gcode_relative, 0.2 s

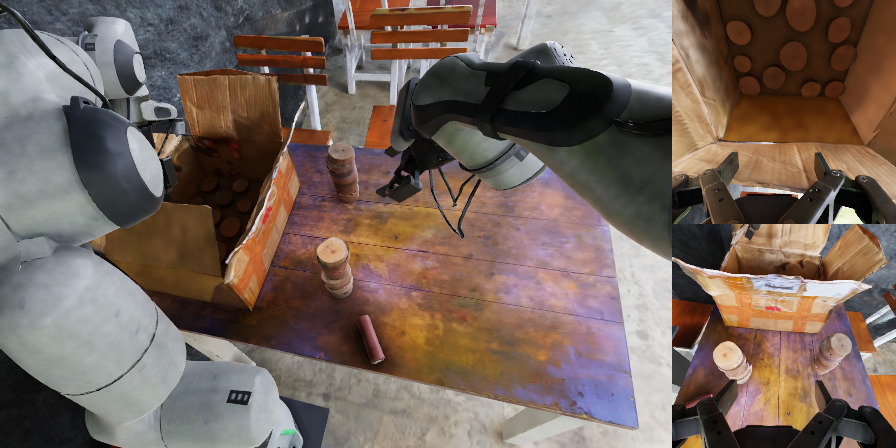R 463 102 330, 10 67 -74, 99 0 13, 87. L 354 601 289, -51 -2 -86, 4 -100 0, 87. Camera -19 -7 896, 51 25 -82, 24 -96 -14

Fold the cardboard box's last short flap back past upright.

T1 G91 G1 X0.0 Y0.0 Z0.0 A0.0 B0.0 C0.0 S87.8
T2 G91 G1 X-33.3 Y-0.5 Z14.4 A0.1 B-4.9 C-0.1 S87.8
